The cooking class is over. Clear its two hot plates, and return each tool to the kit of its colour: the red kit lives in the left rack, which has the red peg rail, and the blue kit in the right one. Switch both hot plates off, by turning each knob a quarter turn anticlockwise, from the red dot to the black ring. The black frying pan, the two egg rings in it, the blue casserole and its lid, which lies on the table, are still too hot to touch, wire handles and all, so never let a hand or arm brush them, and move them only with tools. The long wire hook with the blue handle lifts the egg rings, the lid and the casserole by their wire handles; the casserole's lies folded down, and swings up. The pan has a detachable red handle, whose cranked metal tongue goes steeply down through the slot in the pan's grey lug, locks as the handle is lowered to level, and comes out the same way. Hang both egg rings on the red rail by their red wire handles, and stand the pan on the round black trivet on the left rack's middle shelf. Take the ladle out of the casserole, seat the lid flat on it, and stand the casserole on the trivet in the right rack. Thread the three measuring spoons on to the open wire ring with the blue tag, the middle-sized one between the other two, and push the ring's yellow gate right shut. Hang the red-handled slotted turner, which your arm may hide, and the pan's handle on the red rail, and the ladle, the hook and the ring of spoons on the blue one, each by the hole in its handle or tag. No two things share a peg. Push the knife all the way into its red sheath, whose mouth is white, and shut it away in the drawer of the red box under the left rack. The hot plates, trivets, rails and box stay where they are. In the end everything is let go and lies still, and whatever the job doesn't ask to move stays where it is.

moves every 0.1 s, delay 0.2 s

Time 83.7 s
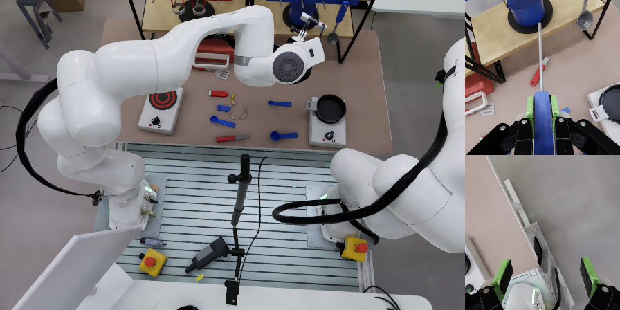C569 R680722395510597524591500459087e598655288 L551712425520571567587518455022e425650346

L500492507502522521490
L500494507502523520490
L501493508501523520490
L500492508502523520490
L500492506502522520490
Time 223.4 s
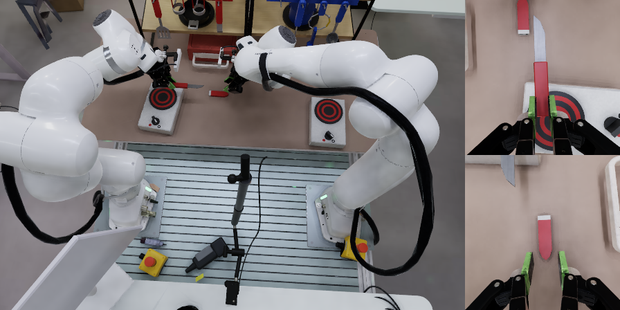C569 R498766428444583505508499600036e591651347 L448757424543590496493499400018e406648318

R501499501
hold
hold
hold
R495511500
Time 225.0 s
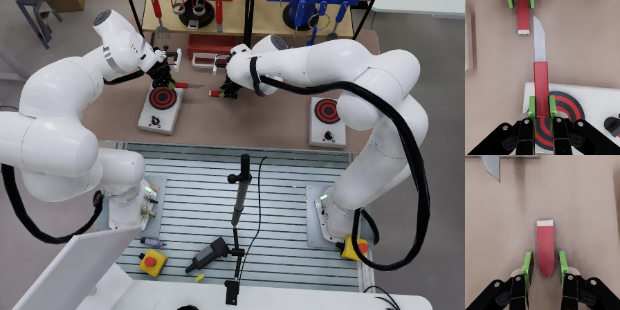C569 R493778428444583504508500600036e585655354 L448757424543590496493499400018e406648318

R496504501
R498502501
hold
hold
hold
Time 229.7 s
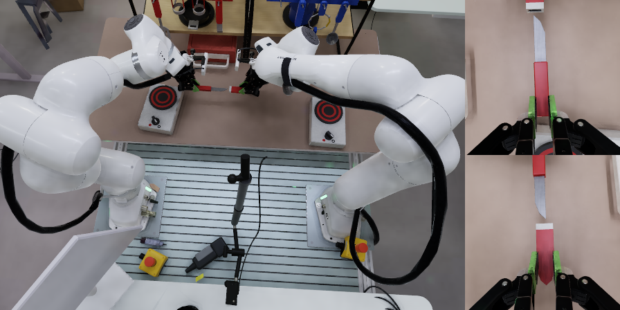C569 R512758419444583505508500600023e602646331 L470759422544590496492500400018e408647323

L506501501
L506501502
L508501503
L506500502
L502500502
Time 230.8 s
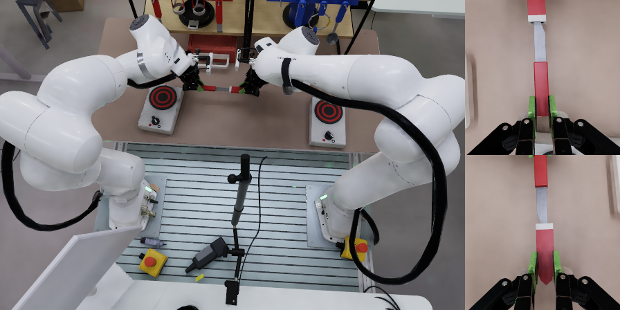C569 R512758419444583505508500600023e602646331 L476759422544590496492500400018e409647325

L513500500
L510500500
L509501500
L511501500
L509501501
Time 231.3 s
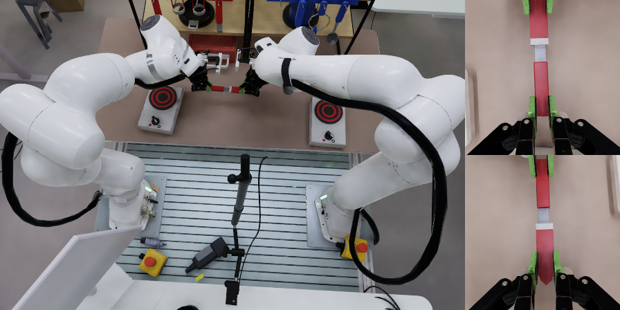C569 R512758419444583505508500600023e602646331 L483759422543590496492500400018e410647328

L506500501
L506500501
L507500500
L508501500
L505501501
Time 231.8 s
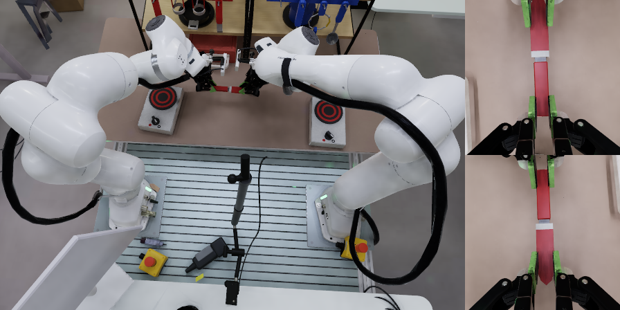C569 R512758419444583505508500600023e602646331 L487759422544590496492500400018e411647329

L502501501
hold
hold
L501500501500500499515
L501500501500500499515
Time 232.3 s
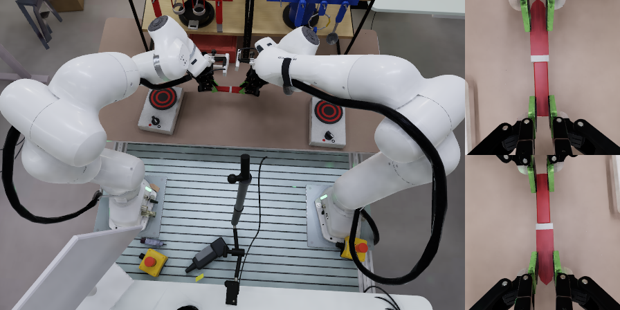C569 R512758419444583505508500600023e602646331 L488759422543590496492500400018e411647330

L501500500500500499515
L500500500500500500507
hold
hold
hold
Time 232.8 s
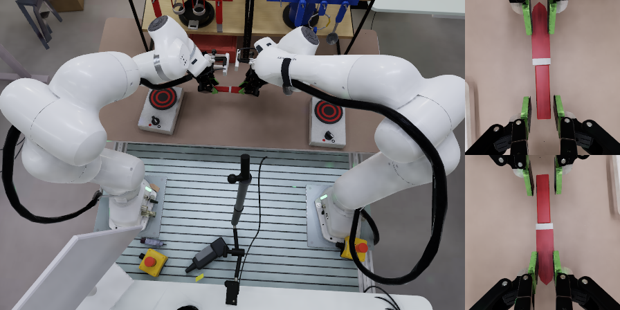C569 R512758419444583505508500600023e603646329 L488759422544590496492500400033e411647329

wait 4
R522498504500499498490 L491485501500500502500
R545496508500499496490 L483470503500500504500
R560493509499499495490 L482475512500500514500
R555491507500499495490 L486494521500500524500
R551494507500499495490 L494512532505499525500
R553495508500500495490 L494513536510498521500
R532495504499500497490 L492515530515498512500
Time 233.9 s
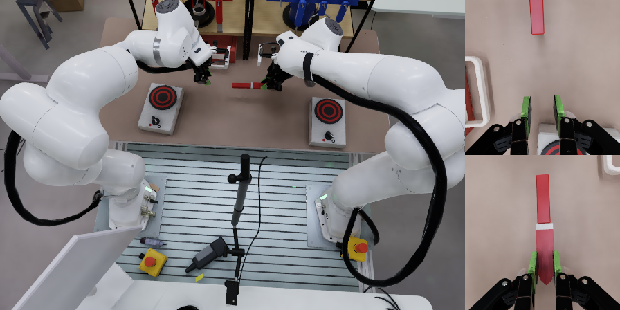C569 R538756423451587504507499600023e608646324 L481753430518598501492502400033e413647329

R509497499 L497516527517498506500
R495500498 L496518527518499503500
L496519528519499503500
L498517528519499503500
L496517526517499503500
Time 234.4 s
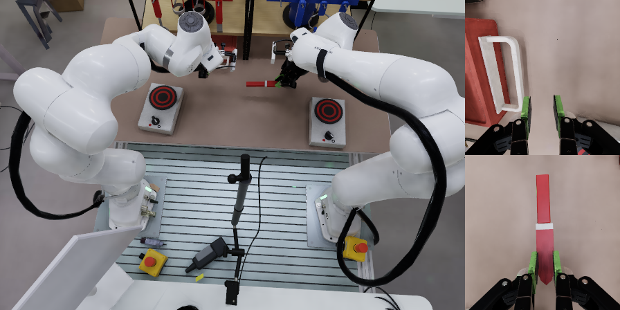C569 R545754424453588503507500600023e610646321 L479760446505595532494532405033e416648338

L499510517511499501500
L501503507504500500500
hold
L501499499
hold
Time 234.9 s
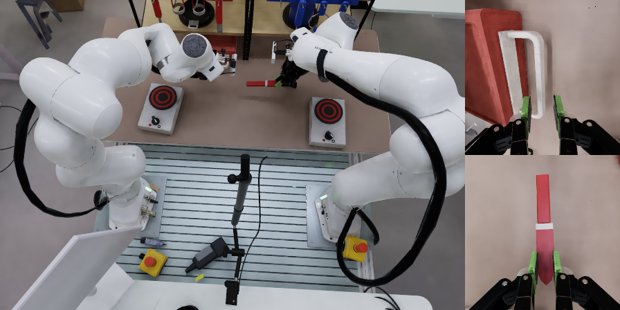C569 R546754424453588503507500600023e610646321 L478765453504588547493547412033e417648345

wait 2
L501507504500500500494
L501514508500500500494
L501517511500500500495
L501513510
L501508506
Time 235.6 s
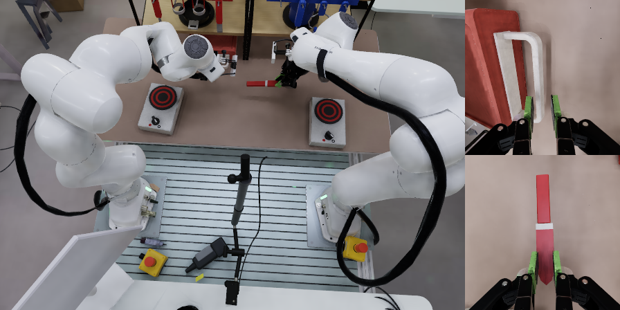C569 R546754424453588503507500600023e610646321 L478770455503589546493546411026e416649349

L501504503
L501504503
L500504504
L500506504
L501507505
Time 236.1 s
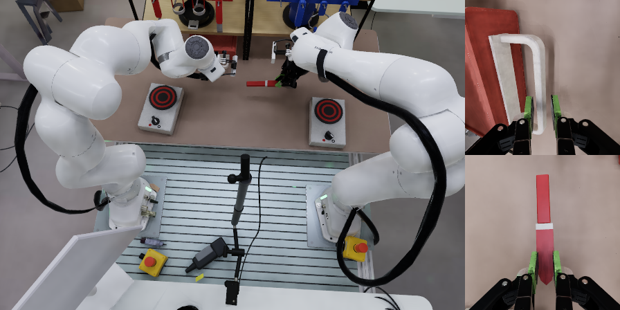C569 R546754424453588503507500600023e610646321 L479772457503589546493546412026e415650356

L501506504
L501504503
hold
hold
hold
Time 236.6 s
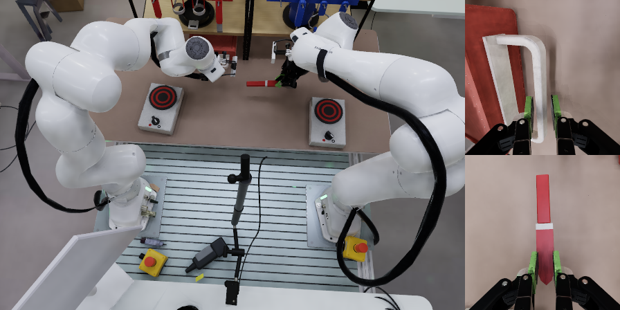C569 R546754424453588503507500600023e610646321 L479775458503589546493546412026e414652360

hold
hold
L500500494
L500500488
L499500477
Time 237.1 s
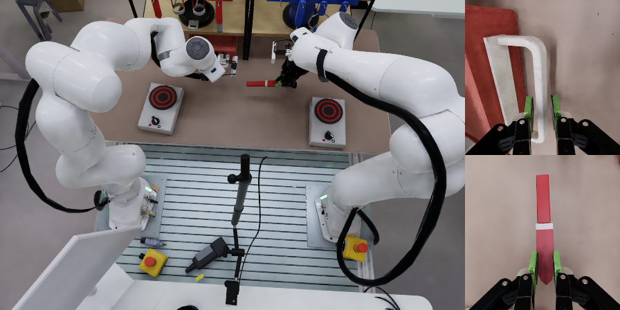C569 R546754424453588503507500600023e610646321 L479775458503589546493546412026e414651358

L499499470
L499500465
L499501465
L499501466
L498502466
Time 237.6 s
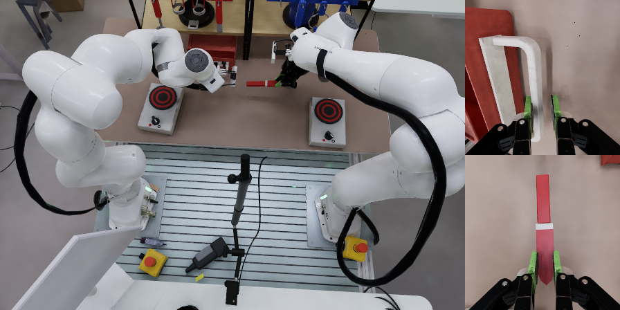C569 R546754424453588503507500600023e610646321 L478775444503588547493547412026e417649347

L498502466
L498502465
L498502468
L498502473
L498502479
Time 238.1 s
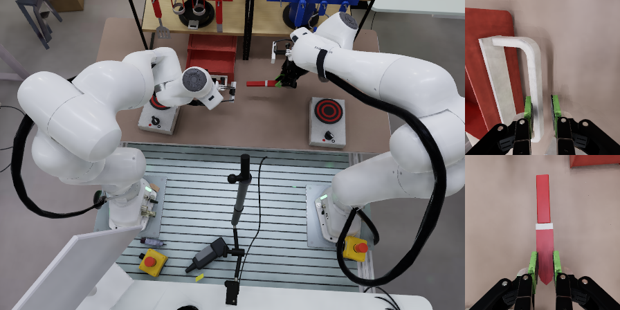C569 R546754424453588503507500600023e610646321 L477775428503588547493547412026e418648331

L499502488
L499501490
L499501490
L498501488
L498501489
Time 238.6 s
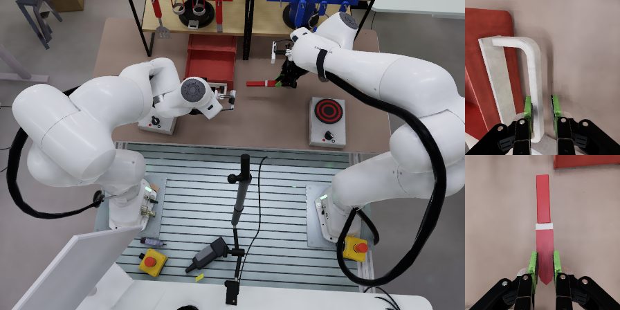C569 R546754424453588503507500600023e610646321 L477776421503588547493547412026e417648324

L498501492
L498502492
L498501491e493500496
L498501492e493500497
L498501496
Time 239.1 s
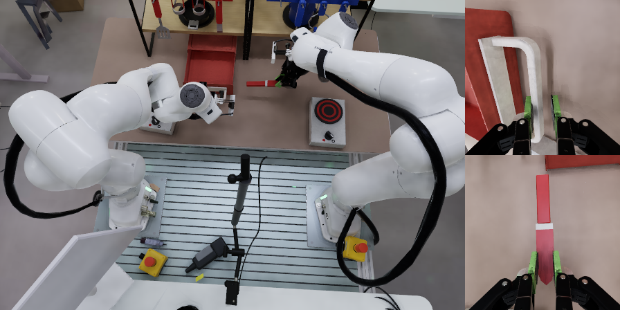C569 R546754424453588503507500600023e610646321 L476776417504588547493547412026e416648321

L498501499
L498501499
L498501499
L498501499
hold
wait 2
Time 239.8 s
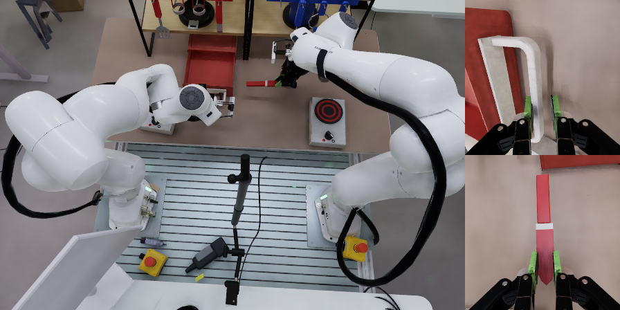C569 R546754424453588503507500600022e610646322 L476776416503588547493547412026e414648320

hold
R486501503
R471501507
R462501510
R464500510
R467499510
R466499509
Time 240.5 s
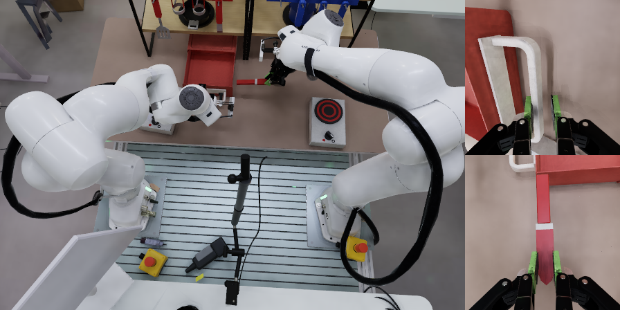C569 R533755428453588503507501600022e606646328 L476776416503588547493547412026e414648320

R466501509
R466500510
R466499510
R466500510
R467501510
